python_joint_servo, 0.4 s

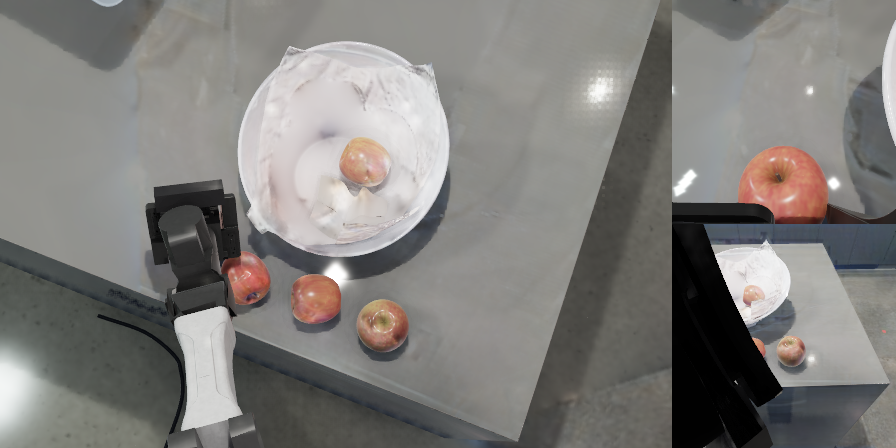R joints 35 103 64 -1 -1 9, 373 274 65, 61 44 -66, 49 -86 -13, 73. Camera 169 -31 1301, 23 8 -97, 35 -94 0
arm.servo_j([0.613, 1.802, 1.108, -0.024, -0.014, 0.160])
arm.gripper.move(0.073)

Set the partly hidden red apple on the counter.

arm.servo_j([0.613, 1.787, 1.101, -0.032, -0.016, 0.162])
arm.gripper.move(0.074)
